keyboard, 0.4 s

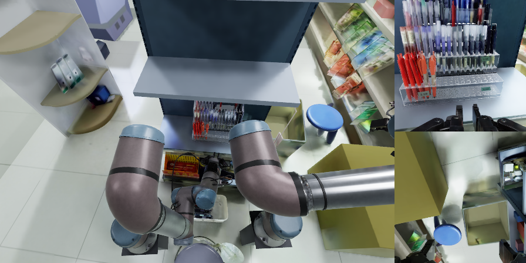R 668 566 374, 19 88 44, -93 1 38, 87. L 82 881 448, 22 45 87, 97 0 -24, 16. Camera 998, -2 82 57, 100 2 0

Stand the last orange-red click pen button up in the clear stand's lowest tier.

L> x1
